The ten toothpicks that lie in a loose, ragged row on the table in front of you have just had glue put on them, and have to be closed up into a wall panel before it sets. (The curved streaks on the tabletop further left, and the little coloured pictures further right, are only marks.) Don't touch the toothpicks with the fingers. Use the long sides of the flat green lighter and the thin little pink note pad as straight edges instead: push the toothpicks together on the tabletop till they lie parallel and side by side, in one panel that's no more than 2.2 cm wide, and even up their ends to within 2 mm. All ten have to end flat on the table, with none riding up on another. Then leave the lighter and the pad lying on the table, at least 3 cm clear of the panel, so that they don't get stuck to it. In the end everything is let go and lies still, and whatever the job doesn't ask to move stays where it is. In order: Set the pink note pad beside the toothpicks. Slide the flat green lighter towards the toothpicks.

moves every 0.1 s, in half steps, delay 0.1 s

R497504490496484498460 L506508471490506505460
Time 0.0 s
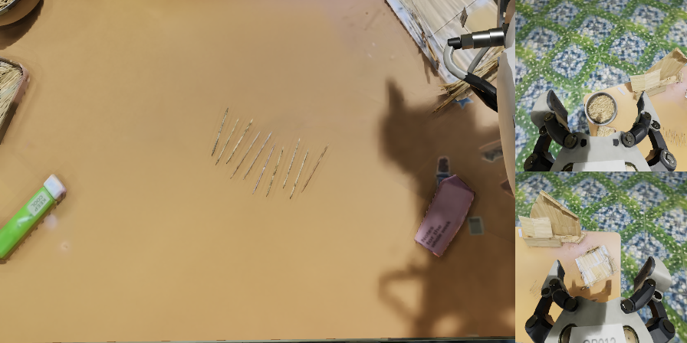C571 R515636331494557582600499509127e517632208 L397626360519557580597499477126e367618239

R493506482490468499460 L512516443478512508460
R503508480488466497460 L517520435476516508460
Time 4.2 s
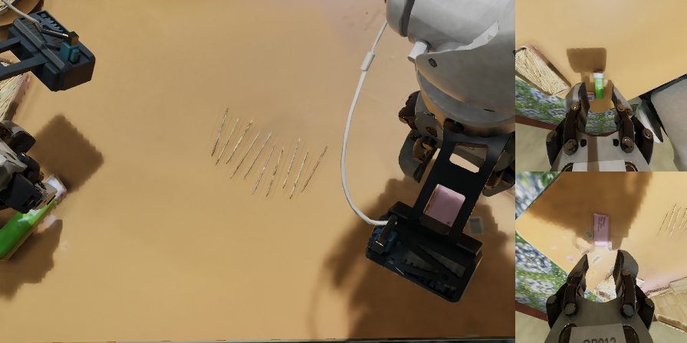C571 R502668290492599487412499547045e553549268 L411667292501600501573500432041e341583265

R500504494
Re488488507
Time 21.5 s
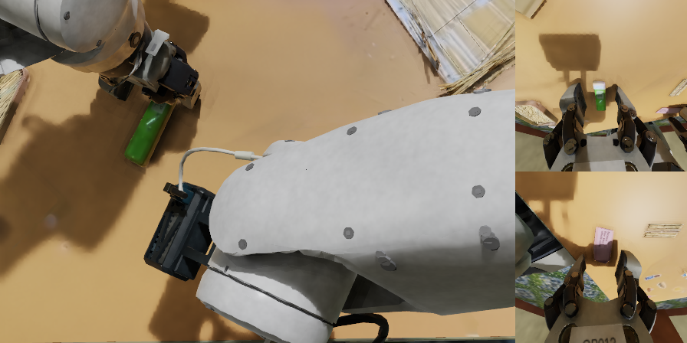C571 R472677271489599505540500591055e548577271 L439676315502600504590499457054e371587280

R520440501 L480440505
R528434502 L470432506
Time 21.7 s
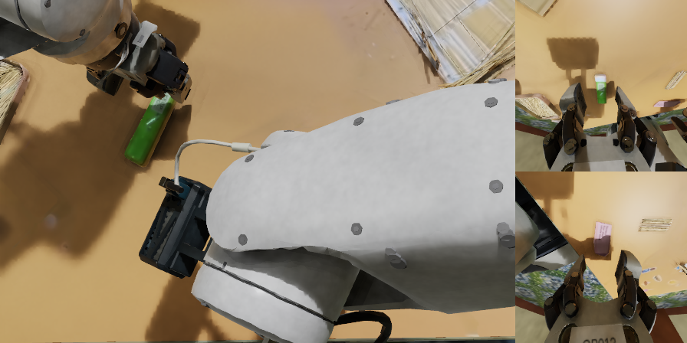C571 R474672271489599505540500591055e551574270 L437671315502600503590499457054e369585281

R530430502 L466428504
R518456503e532484474 L480454507
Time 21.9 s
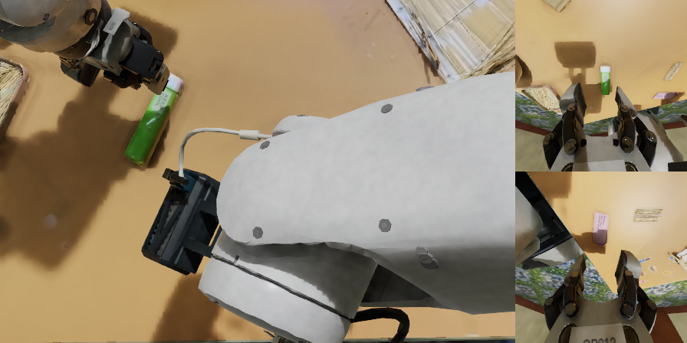C571 R477665271489599504540500591055e554570267 L434664315502600503590499457054e365581281

R504484504e515502487 L496484506
hold
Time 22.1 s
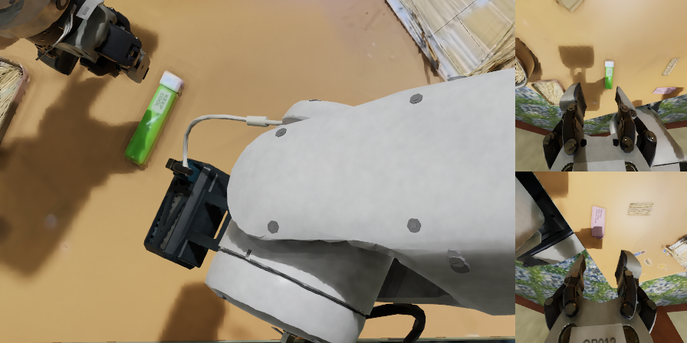C571 R479661271489599505540500591055e557568265 L432660316503600504590499457054e362579281

hold
hold
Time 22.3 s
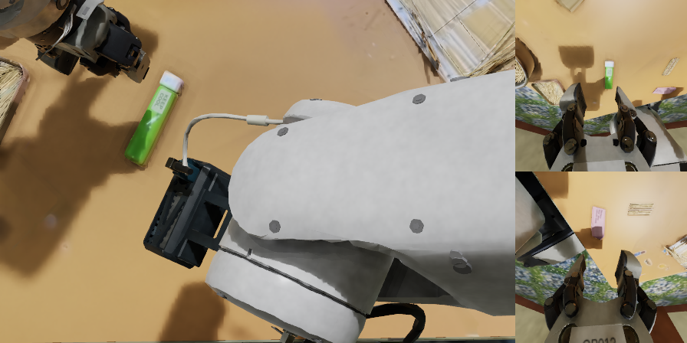C571 R478661271489599505541500591055e557569265 L432660316503600504590499457054e362579281

hold
hold
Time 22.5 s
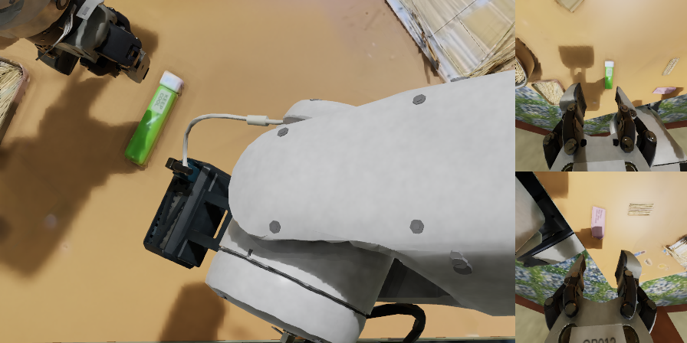C571 R478661271489599505541500591055e557569265 L433660316503600504590499457054e362579281

hold
hold
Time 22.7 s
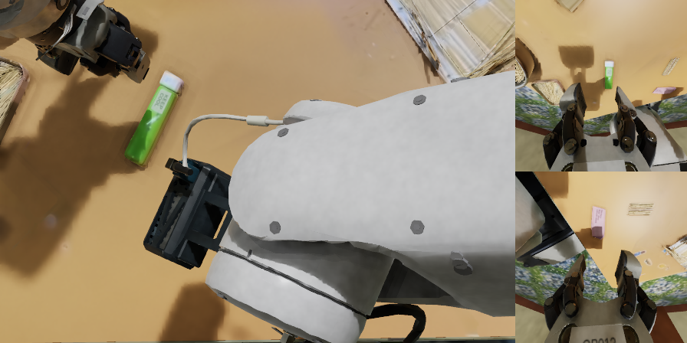C571 R478661271489599505540500591055e558569265 L433660316503600504590499457054e362579281

hold
hold
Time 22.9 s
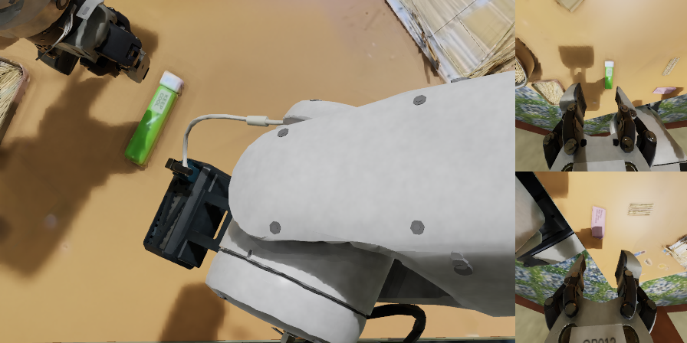C571 R478661271489599505540500591055e558569265 L433660316503600504590499457054e362579282

hold
hold
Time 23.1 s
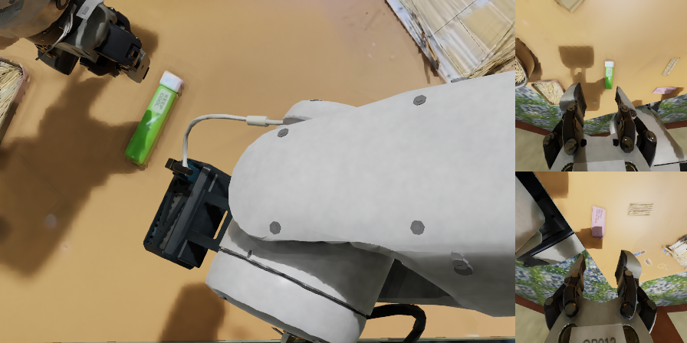C571 R478661271489599505540500591055e558569265 L433660316503600504590499457054e362579282

hold
hold
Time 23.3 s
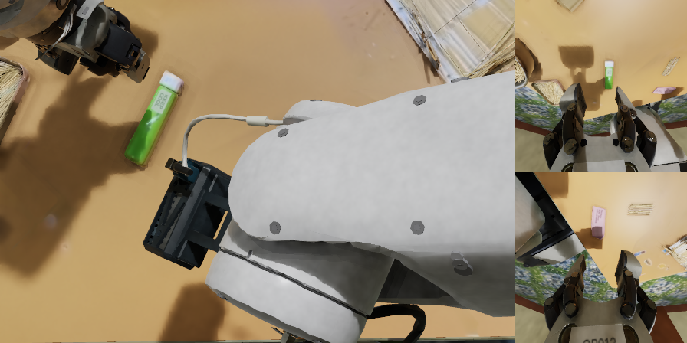C571 R478661271489599505540500591055e558569265 L433660316503600504590499457054e362579282

done
